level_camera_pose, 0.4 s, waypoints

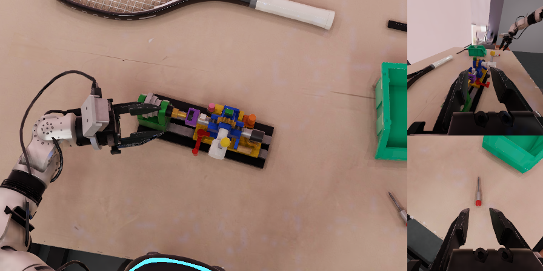R 383 876 85, -21 89 39, 87 -1 49, 37. L -80 791 253, 99 -3 14, 14 -2 -99, 38. Camera 936, 0 96 28, 100 0 0
R596719271479589539587499549037 L480698313599497514514498401038

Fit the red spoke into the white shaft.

R597719270480590538588499547037 L480698313599497514514498401039
